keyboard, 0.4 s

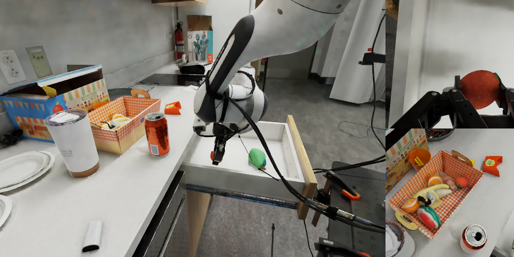R 71 444 595, -17 98 10, 14 -8 99, 41. Camera 547, -2 47 88, 100 3 0

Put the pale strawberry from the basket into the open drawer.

> f26 x41
